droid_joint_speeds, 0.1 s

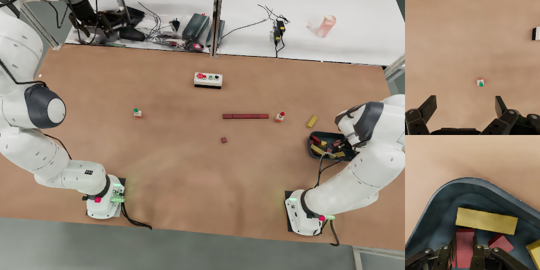R joints 16 17 -45 -152 39 160 87, 330 -768 21, 0 0 -100, -49 87 0, 27. L joints -1 6 -1 -80 -3 86 1, 584 515 483, 0 -8 -100, -3 -100 8, 88. Camera -141 14 1178, 39 1 -92, 8 -100 2

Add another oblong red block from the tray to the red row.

[0.40, -0.25, -0.49, -0.11, -0.52, -0.06, 0.39, 1.00, 0.00, 0.00, 0.00, 0.00, 0.00, 0.00, 0.00, 0.00]
